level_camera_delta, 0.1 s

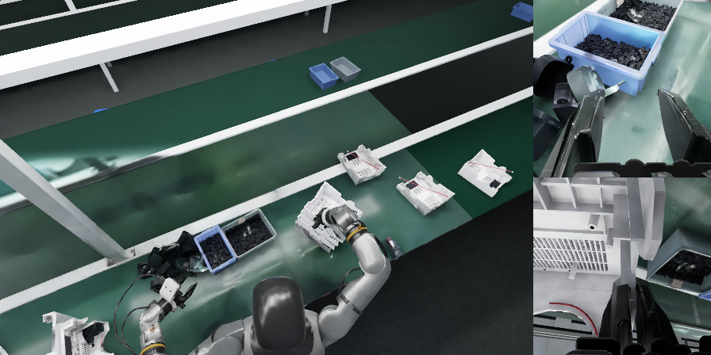R 162 966 484, -36 86 37, -64 6 -77, 3. L -277 1028 282, 49 41 77, 84 0 -54, 37. Camera 1154, -1 82 57, 100 2 0

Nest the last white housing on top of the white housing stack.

R503505500499501499497 L500500500500500500501
